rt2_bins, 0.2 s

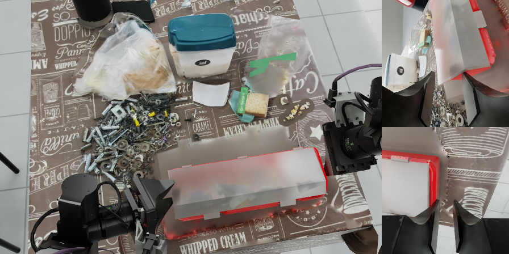R 314 -267 56, 25 25 -94, 24 -95 -19, 19. L 249 63 80, 32 -91 -27, -57 5 -82, 38. Camera -1 -1 868, 45 3 -89, 1 -100 -2

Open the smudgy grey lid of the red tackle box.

0 127 128 127 128 130 129 197 130 128 135 128 128 128 145
